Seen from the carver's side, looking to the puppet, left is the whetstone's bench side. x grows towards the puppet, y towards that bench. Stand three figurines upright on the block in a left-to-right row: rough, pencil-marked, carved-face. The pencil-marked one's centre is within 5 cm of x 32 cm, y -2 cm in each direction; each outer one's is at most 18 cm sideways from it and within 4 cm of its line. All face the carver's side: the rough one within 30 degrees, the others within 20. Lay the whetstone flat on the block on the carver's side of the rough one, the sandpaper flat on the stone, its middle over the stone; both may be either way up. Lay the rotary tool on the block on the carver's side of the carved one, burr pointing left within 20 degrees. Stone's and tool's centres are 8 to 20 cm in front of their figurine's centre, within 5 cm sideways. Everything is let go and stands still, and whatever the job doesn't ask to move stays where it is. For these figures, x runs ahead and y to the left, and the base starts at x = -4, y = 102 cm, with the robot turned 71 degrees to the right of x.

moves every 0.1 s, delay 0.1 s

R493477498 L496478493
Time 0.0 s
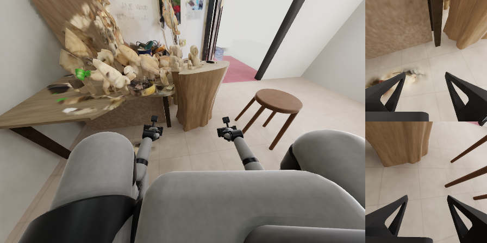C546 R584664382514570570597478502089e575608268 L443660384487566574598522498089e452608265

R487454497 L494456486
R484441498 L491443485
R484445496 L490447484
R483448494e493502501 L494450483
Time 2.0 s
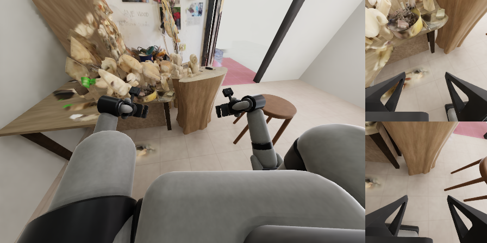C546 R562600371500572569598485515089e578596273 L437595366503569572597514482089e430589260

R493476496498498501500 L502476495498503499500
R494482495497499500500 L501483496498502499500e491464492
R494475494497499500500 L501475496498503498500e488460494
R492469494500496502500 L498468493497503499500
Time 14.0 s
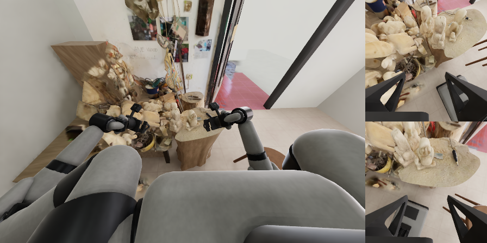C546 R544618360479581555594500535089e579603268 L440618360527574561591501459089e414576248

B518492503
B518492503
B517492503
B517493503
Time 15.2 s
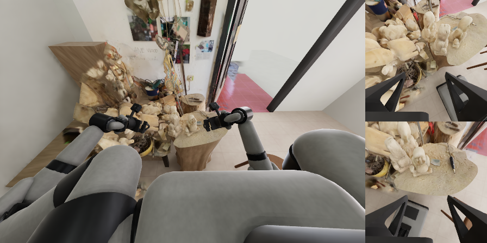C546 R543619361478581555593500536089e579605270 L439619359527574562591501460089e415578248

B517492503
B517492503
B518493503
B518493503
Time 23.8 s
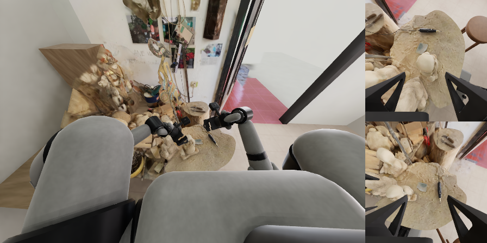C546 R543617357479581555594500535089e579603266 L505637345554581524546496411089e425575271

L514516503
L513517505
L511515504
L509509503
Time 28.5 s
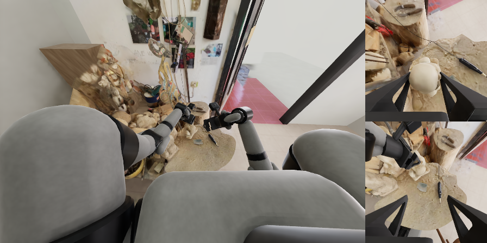C546 R543617357479581555594500535089e578603266 L516646396533584544584496445063e472578300

L504507508500497502490
L505504506500498501490
L506501507501498501490
L505499506
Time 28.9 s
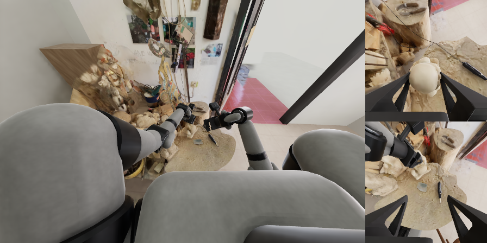C546 R543617357479581555594500535089e578603266 L516649398530584544586496450063e477575303

L505500501
L502503499
L500505499
L501505498
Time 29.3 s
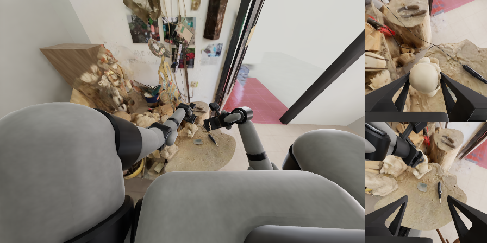C546 R543617357479581555594500535089e578603266 L517650399530584546586497450063e479573303

L502504498
L502502499
L502501499500501501526
L501501499500501501526
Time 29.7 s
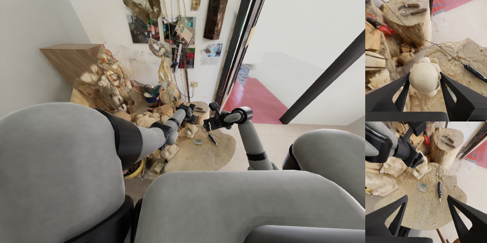C546 R543617357479581555594500535089e578603266 L517651399529584545586497450065e480573304

L501500499500500501522
L500503497
L499505496
L499503497
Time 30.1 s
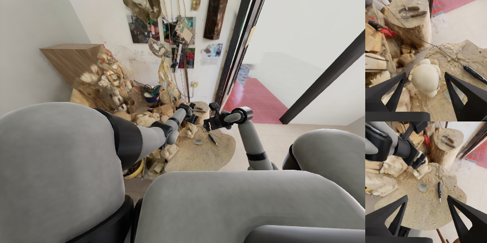C546 R543617358479581555594500535089e578603266 L517649400530583546586498449087e480573304

L499502498
L499502498
L500501499
L499501499
hold
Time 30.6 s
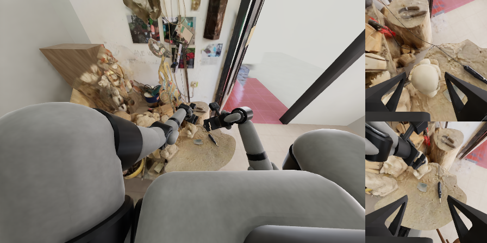C546 R543617357479581555594500535089e578603266 L517650400529584546586498449087e479574303

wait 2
L497480497
L494461494
L482454494502501501500
L471459490
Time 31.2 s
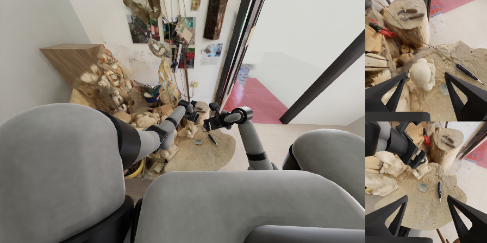C546 R544617357479581555594500535089e579603266 L517636398531583546586497448087e472577301

L466477483499501501500
L466490481499502500500
L465494480499502500500
L477498485
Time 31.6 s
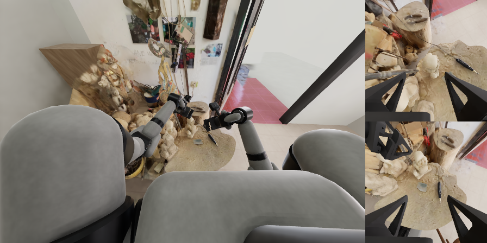C546 R543617357479581555594500535089e578603266 L504628391531583546585498447087e458580296

L479494487499502499500
L477490484499503498500
L467488483500502499500
L475494488
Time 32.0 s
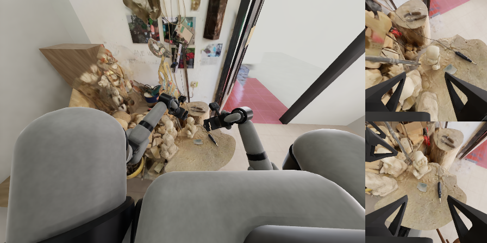C546 R543617357479581555594500535089e578603266 L495624385534583545583497444087e448581290

L480498482499502500500
L480496476499503498500
L472496473499503499500
L477501483
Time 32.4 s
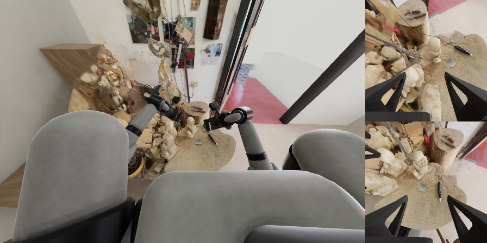C546 R543617357479581555594500535089e578603266 L486622377536582544581496442087e438581283

L485504479498502499500
L486503472499503498500
L480505467499503499500
L485506478
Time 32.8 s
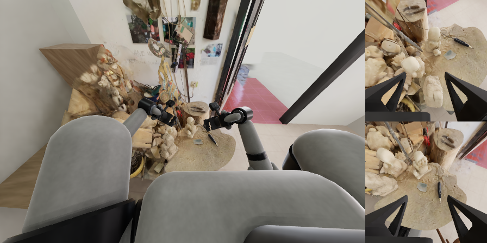C546 R543617357479581555594500535089e578603266 L479624367538583542579494439087e429581274

L490508477499502499500e483494480
L491508472500503498500e480494474
L486510468
L490511475499501500500
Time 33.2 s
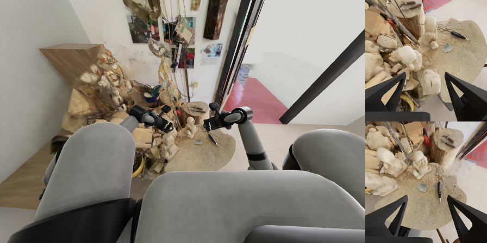C546 R543617357479581555594500535089e578603266 L474628356540582540577492437087e422580264

L496509480
L496506483500502499500
L497505484e489490487
L498506485
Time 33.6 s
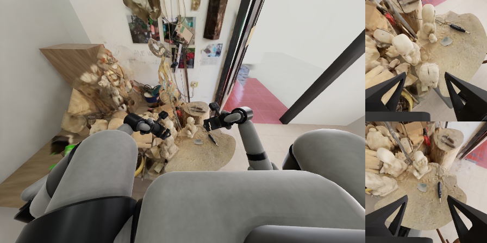C546 R543617357479581555594500535089e578603266 L473631349542582539576492436087e419579257

L497504489
L499502491500501499500
L499501493
L499501493
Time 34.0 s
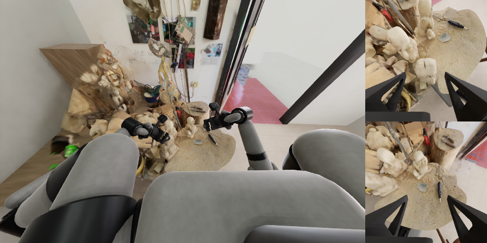C546 R543617357479581555594500535089e578603266 L472632346542582539576492436087e417577255

L500501493e493489497
L501502493500501499500e492487498
L499501495
L499499498
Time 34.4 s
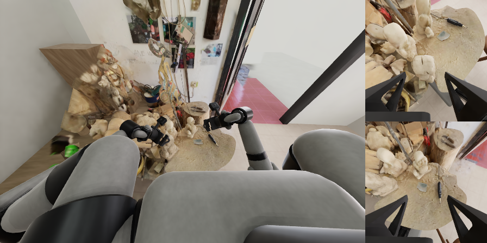C546 R543617357479581555594500535089e578603266 L471633344543582538575491435087e415574253

hold
L501498500
L501497501
L501497501
L501498501
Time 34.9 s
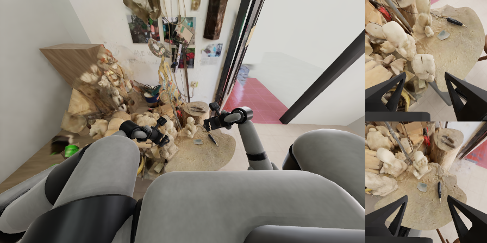C546 R543617357479581555594500535089e578603266 L472633343543582538575490435087e415575253

L500498501
hold
L504513505501499500500
L507526510
L505524509500498500500
L506518509
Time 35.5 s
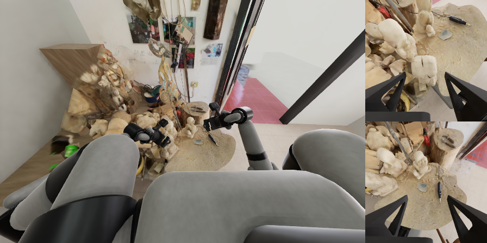C546 R543617357479581555594500535089e578603266 L473642345542582538576491436087e418578255

L509514513
L509514508
L507510505
L505509505
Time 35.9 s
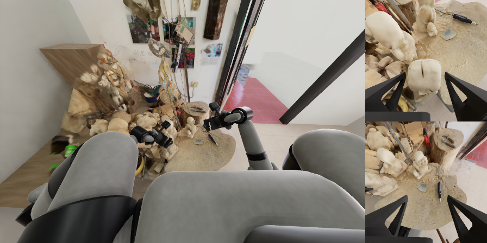C546 R543617357479581555594500535089e578603266 L476646348542582540577492436087e421582257

L503504504500500500460
L502501502500500500460
L501500501500501500460
L500500500500501500460
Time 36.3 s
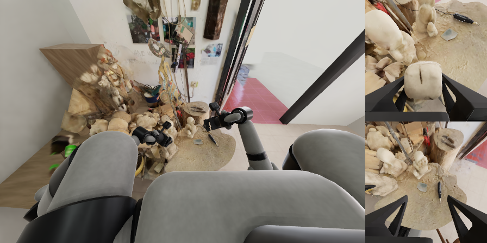C546 R543617357479581555594500535089e578603266 L477648349542582540577492436062e422583257

L500500501500500500460
L500500501500500500460
L501495499
L502489498
L503485497
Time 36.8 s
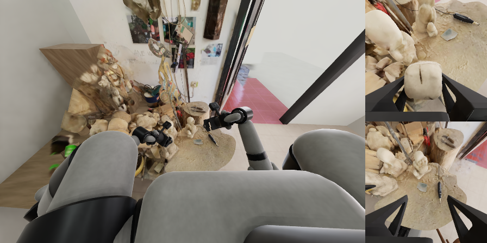C546 R543617357479581555594500535089e578603266 L477647348542582539576491436062e422583257

L503481498
L500486501
L500493501e497494502
L500497500
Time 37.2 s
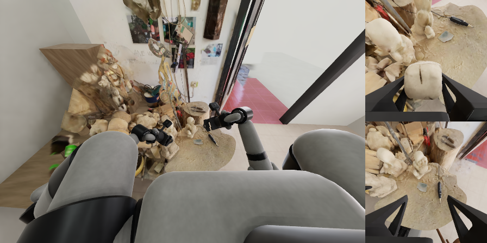C546 R543617357479581555594500535089e578603266 L478643348542582539576491436062e421582257

L499496502
L500496502
L500496502
L500496502
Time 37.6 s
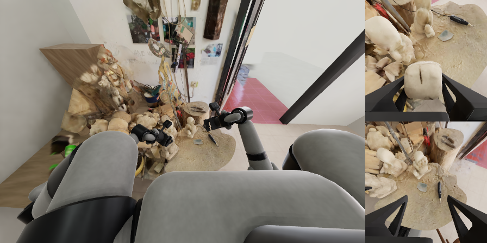C546 R543617357479581555594500535089e578603266 L478643347542582539576491436062e421581257

L500496502
L500497502
L501498501
hold
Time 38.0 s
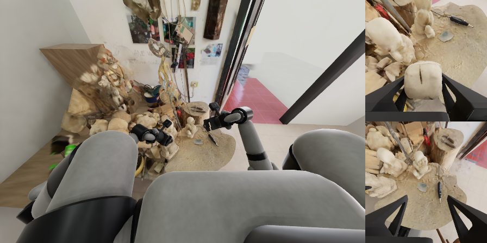C546 R543617357479581555594500535089e578603266 L478643348542582539576491436062e422582257

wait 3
L512497492499498500490
L524495483499495501490
L526497482499496499490
L530501488498495498490
L532503493497493500490
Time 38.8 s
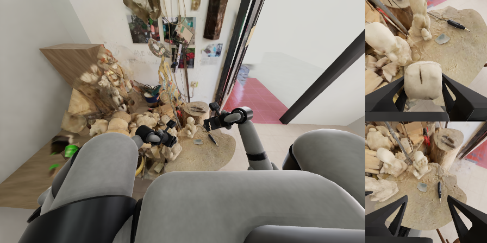C546 R543617357479581555594500535089e579603266 L487641344536583543582494443062e427588257

L530499497499496498490
L523501511499499497490
L514505525
L510502525500499501490e523510518
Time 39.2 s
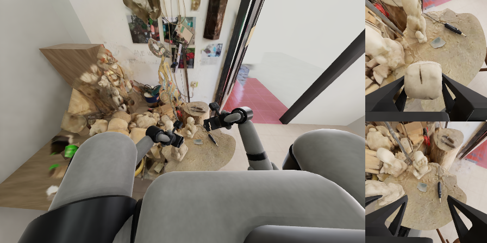C546 R543617357479581555594500535089e579603266 L494643348536583543584492446062e434593260

L511499524e521508516
L511504523
L506505524499499500490
L504501515
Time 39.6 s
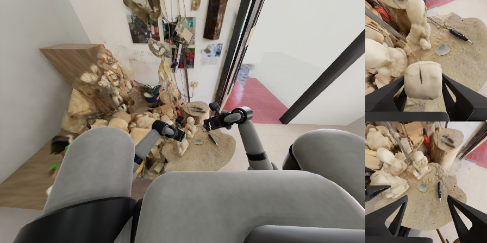C546 R543617357479581555594500535089e578603266 L496644358535583543585492447062e440595267

L507502511
L506508509
L505509508
L505507506
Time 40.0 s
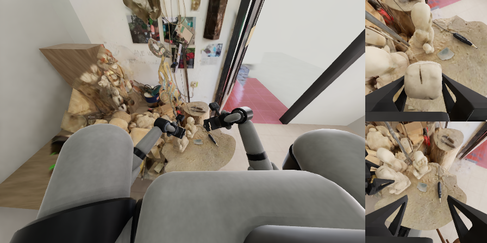C546 R543617357479581555594500535089e578603266 L497645362534583543585492448062e442594271

L506503507
L504503505
L504505501
L504506499e506504498
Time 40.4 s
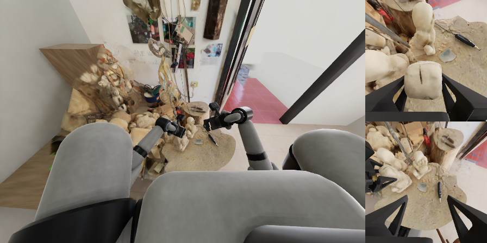C546 R543617357479581555594500535089e578603266 L497646364535583544585492448062e444594273

L504506498
L504507496
L501506496
L501505497
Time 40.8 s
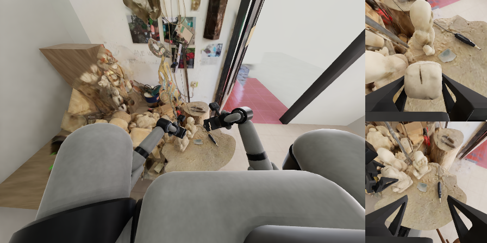C546 R543617357479581555594500535089e578603266 L498648364535583544584492447062e445595272

L502504498499500500529
L502504498499500500529
L502504498499500500525
L500505497499500500506
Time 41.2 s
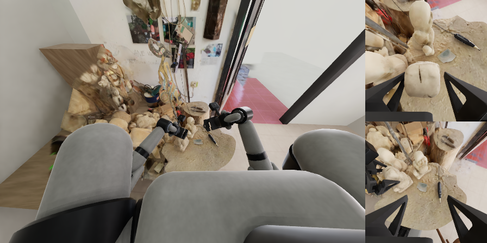C546 R543617357479581555594500535089e578603266 L499647364536582544584492447089e445595272

L501503497
L500503497
L500502498
L500502498
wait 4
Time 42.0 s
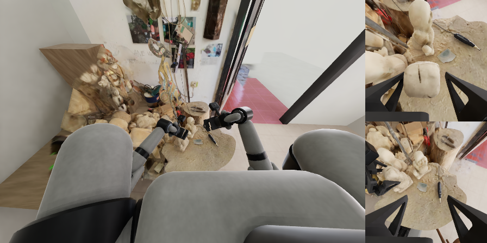C546 R543617357479581555594500535089e579603266 L499647364536583543584491447089e444595272

hold
L496480498
L492461495
L484458490
L475468485502500501500
L470493476501500502500
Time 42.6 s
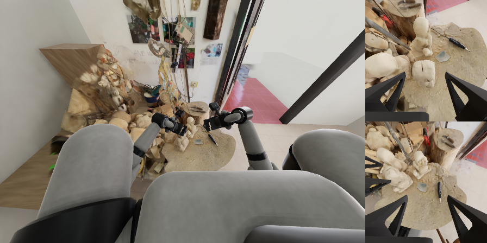C546 R544617357479581555594500535089e578603266 L494633361537581545584492447089e440594268

L472511473
L473517473500500500500
L483510482
L485507482501501500500
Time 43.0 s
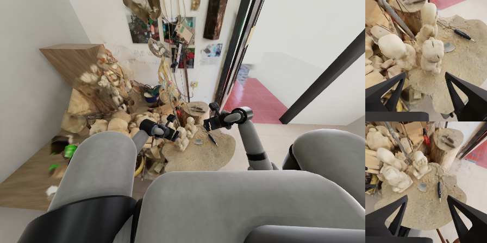C546 R543617358479581555594500535089e578603266 L482639352534582546585494448089e431592257

L481506480e478486476
L473511475502501500500e474482471
L482511481
L485511480
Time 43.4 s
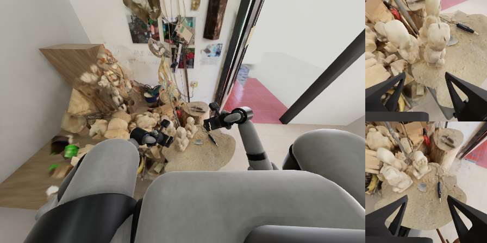C546 R543617358479581555594500535089e578603266 L473642345534580549585496447089e424588247

L483509479501501499500
L475512476502500501500
L487512479e487484484
L490513479e488483486
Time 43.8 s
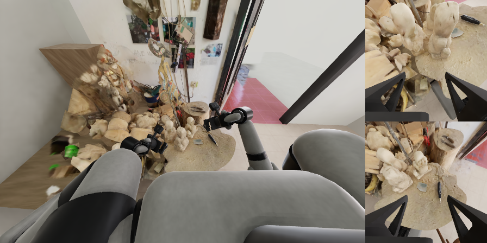C546 R543617358479581555594500535089e578603266 L466646337536579550584496447089e420584238

L481513481502501500500
L477518476502501501500
L490517477
L490519479499500499496
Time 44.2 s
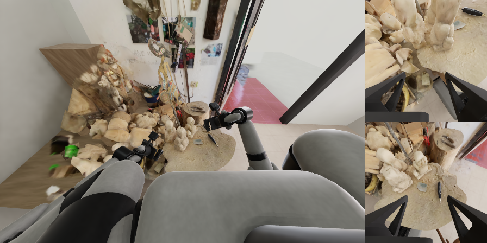C546 R543617358479581555594500535089e578603266 L459652330535578552584498446089e417579231

L485518483
L480526477e498492486
L490519481499500500500e497492493
L494519487501500500493
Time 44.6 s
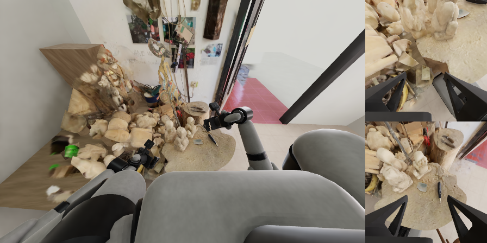C546 R543617358479581555594500535089e578603266 L453660323536577553584498446085e417578226

L494524490502500500493
L491533485501500501500
L495519492
L498518498502500499494
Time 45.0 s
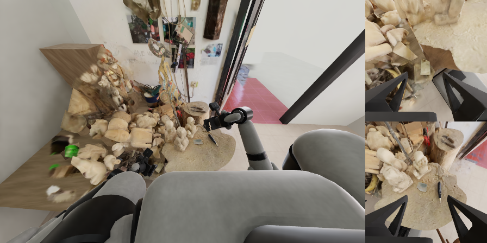C546 R543617357479581555594500535089e578603266 L450671317535577553584499446078e418580225

L499524501503500500494e506510508
L497531496e509513507
L498518501
L499512508503499500500
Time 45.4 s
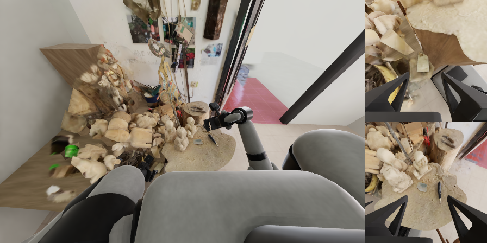C546 R543617357479581555594500535089e578603266 L450682314535577554584500446072e421585226

L501512509
L502515505
L503512504
L503507506
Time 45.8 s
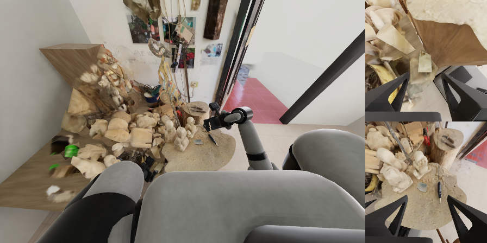C546 R543617357479581555594500535089e578603266 L450688316535576555584501446072e425589227

L501504507
L502504505
L502505503
L502505503
